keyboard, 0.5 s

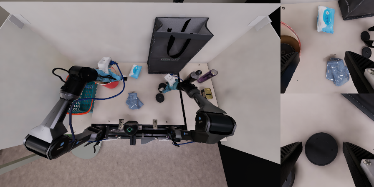R 211 667 270, -34 87 36, 76 2 65, 85. L -148 482 254, 34 86 38, 93 -24 -28, 93. Camera 690, 0 96 28, 100 0 0

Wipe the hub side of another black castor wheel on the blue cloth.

L> d25 f37 s32 k8 q3 l3
